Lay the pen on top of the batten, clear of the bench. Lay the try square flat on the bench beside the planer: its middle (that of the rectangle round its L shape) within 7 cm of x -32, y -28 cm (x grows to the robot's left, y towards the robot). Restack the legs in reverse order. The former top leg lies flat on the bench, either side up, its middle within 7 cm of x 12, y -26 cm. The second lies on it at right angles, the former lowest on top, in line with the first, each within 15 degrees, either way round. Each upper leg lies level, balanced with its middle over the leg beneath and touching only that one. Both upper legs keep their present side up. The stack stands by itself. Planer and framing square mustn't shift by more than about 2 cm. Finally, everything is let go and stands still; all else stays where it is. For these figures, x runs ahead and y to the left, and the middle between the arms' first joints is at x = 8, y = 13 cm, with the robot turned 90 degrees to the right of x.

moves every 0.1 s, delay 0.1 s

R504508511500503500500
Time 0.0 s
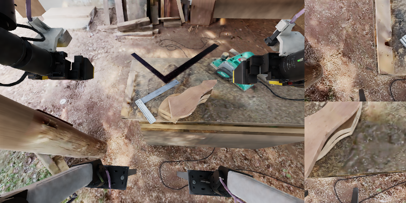C559 R573563305502589545600502492094 L437561313505587548600497496094

R508516523499507500500
R512524533499510500493
R513527539499512500493
R513525540500513500500
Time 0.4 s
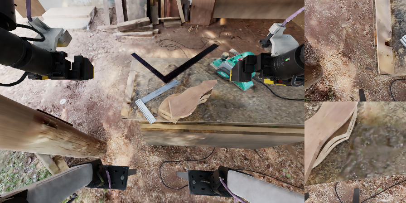C559 R576569311504591542599502486090 L437561313505587548600497496094

R509514529502510499500
R509514529502511499485
R509516531501512499485
R511522537500514500492
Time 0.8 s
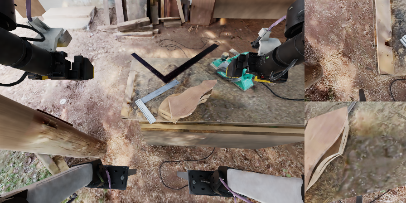C559 R579575320509591541597501476078 L437561313505587548600497496094

R508518529500511500500
R509514530502512499479
R510510532503513499479
R511514538502514499488
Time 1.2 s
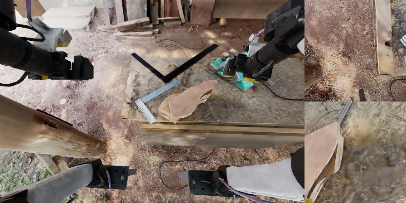C559 R582583329513592536594501465059 L437561313505587548600497496094

R509511531502511499500
R509512530502511499485
R510510532502512499486
R512513539502514499492
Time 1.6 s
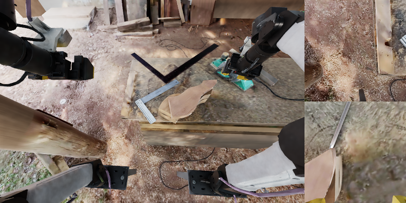C559 R585590337516593533589501454043 L437561313505587548600497496094

R508511531502511499500
R507516527501511499492
R508516527501512499492
R511519535501513499500
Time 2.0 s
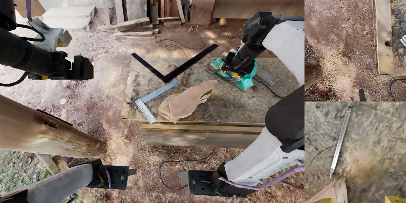C559 R588596346520593531583501445034 L437561313505587549600497496094

R508516527500510499500
R507521523500511499500
R506522521500512499500
R507524524501512499500
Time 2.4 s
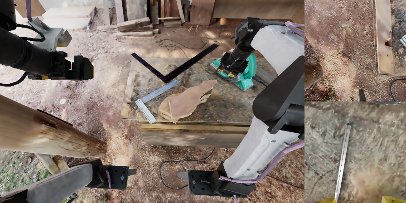C559 R591604354523593528577500436032 L437561313505587549600497496094

R505522522500511499500
R503520516499509499500
R503514514500508498500
R502512511500507498500
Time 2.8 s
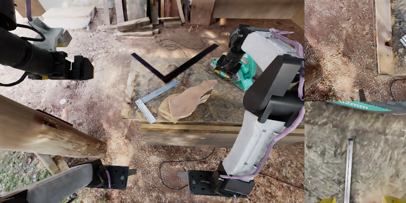C559 R594612360525594525570500429032 L437561313505587549600497496094

R501512509500507499500
R501511509500506499500
R500509509500505499500
R500508508500504498500
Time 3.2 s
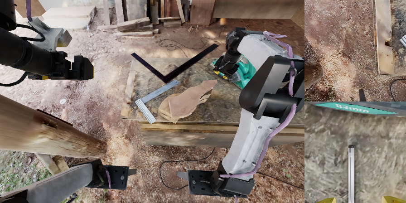C559 R594616362526594523566500425032 L437561313505587549600497496094

R500508507500504498500
R500508507499504498500
R500507507499503498500
R499505505
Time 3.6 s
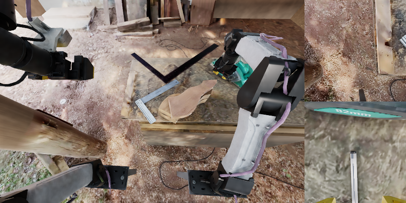C559 R595618364527594523564501423032 L437561313505587549600497496094

R498503501
R498502500
R497502500
R497502500
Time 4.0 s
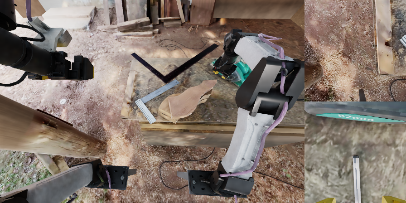C559 R595618365527593523563501422032 L437561313505587549600497496094

R498502499
R499502499
R500501498
R501501498
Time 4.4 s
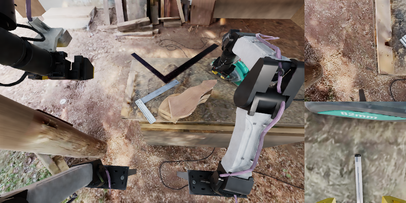C559 R595619365529593522563499422032 L437561313505587549600497496094

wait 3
R500503499
R500506499
R500507499
R500509499
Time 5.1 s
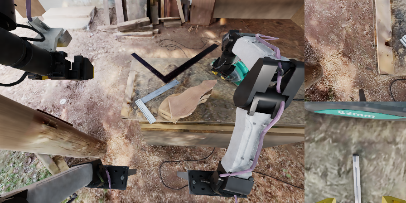C559 R595619365529594521562498422032 L437561313505587549600497496094

R500509501501499500500
R500508501
R500507501
R500507502
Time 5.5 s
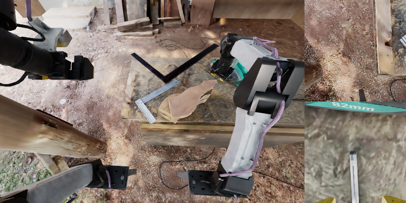C559 R594623364529594520562497422032 L437561313505587549600497496094

R500505502502498500500
R500505502503498500500
R500505502503498500500
R500503502503498500500
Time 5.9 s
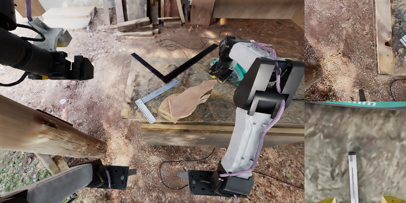C559 R594626364528594519562497422032 L437561313505587549600497496094

R500500504503498500500
R500499505504498500500
R500500503503498500500
R499503502502498500500
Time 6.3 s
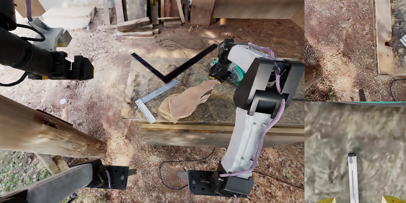C559 R594629364529594520562497422032 L437561313505587549600497496094

R499503502502498500500
R499502502503498500500
R499504502502498500500
R499504502502497500500
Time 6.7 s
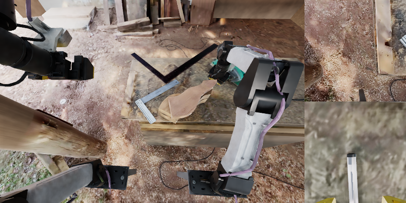C559 R594631363529594520562497422032 L437561313505587549600497496094

R499502504503497500500
R499505503502498500500
R499505502
R499505503
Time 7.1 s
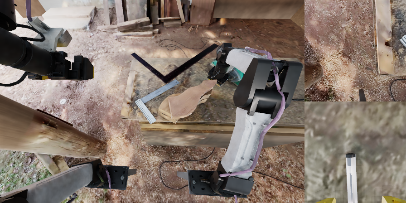C559 R594633364529594520563498422032 L437561313505587549600497496094

R499508501
R499510501
R499510501
R499510501
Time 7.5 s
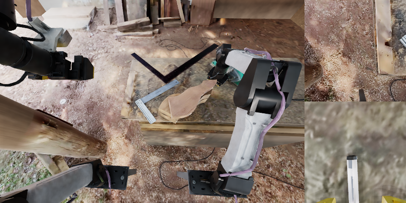C559 R594634364529593521563498422032 L437561313505587549600497496094

R499511501
R499513500
R499513500
R499514500
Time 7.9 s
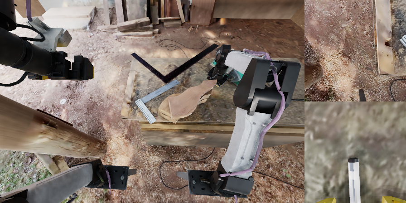C559 R595635364529593522563499422032 L437561313505587549600497496094

R498516499
R498518497
R498520496498498501500
R498522495497498501500
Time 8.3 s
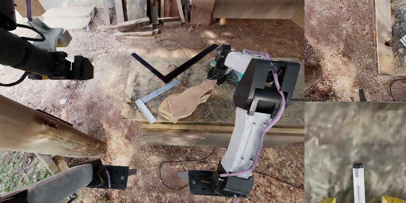C559 R595635365530592524563500422032 L437561313505587549600497496094

R500500500500500500500
R500500500
hold
hold
hold
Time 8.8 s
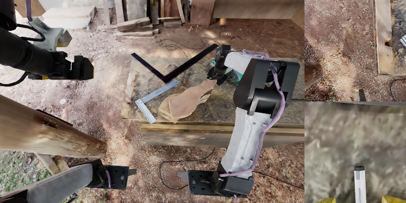C559 R595635366530592525563500422032 L437561313505587549600497496094

R500502500
R500502501500500500468
R500502501500500500468
R500502500500500500487
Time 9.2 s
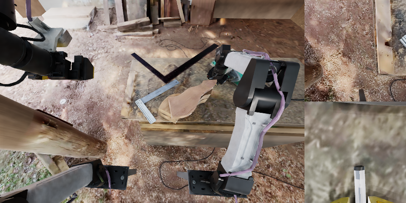C559 R595635366530592524563500422009 L437561313505587549600497496094

R500502500500500500495
R500502500500500500495
R500502500500500500495
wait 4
R500487500
R500473500
R494457514501495501495
R488443528503491502495
